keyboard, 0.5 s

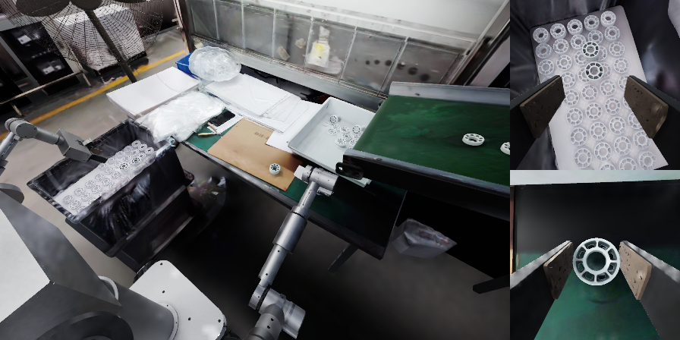R 274 775 555, 38 82 44, 77 -1 -64, 46. L -712 748 701, 36 87 34, 68 0 -73, 63. Camera 814, 0 77 64, 100 0 0

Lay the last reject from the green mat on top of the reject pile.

R> a122 r19 w46 q9 x14
